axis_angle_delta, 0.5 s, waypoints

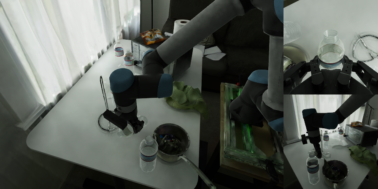R 487 296 94, 0 -13 -99, 96 -27 3, 53. Camera 288 693 682, 26 -69 -67, -94 -35 0

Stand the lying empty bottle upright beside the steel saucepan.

position: -1.7 -2.2 2.2; rotation: 0.94 -0.02 0.33 30.9; gripper: 1.4
